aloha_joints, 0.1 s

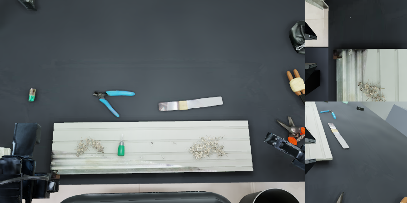R joints 29 -21 -40 -115 -56 77 32, 281 -341 81, 58 61 -54, 0 -66 -75, 26. L joints -30 82 -75 -140 129 23 67, 167 242 75, -1 0 -100, 0 -100 0, 39. Camera 149 -4 863, 29 -3 -96, -1 -100 3
[-0.523, 1.425, -1.314, -2.448, 2.247, 0.395, 1.177, 0.37, 0.501, -0.367, -0.704, -2.011, -0.970, 1.343, 0.558, 0.24]

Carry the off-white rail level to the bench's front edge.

[-0.536, 1.450, -1.302, -2.476, 2.264, 0.399, 1.183, 0.37, 0.500, -0.372, -0.733, -2.028, -0.989, 1.371, 0.553, 0.24]
